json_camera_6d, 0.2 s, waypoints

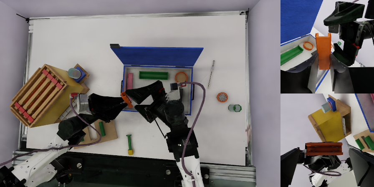R -18 23 662, -64 -54 55, 25 53 81, 101. L -67 29 668, 81 -53 -25, 30 75 -59, 22. Camera 896, -13 -5 -99
{"right": {"position": [-0.018, 0.023, 0.662], "rotation": [0.728, -0.654, 0.203, 0.254, 0.533, 0.807], "gripper": 0.101}, "left": {"position": [-0.067, 0.029, 0.668], "rotation": [-0.503, -0.402, -0.765, 0.304, 0.747, -0.592], "gripper": 0.022}}

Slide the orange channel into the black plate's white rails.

{"right": {"position": [-0.007, 0.030, 0.654], "rotation": [0.717, -0.671, 0.192, 0.268, 0.519, 0.812], "gripper": 0.101}, "left": {"position": [-0.067, 0.030, 0.669], "rotation": [-0.508, -0.405, -0.760, 0.299, 0.745, -0.596], "gripper": 0.000}}
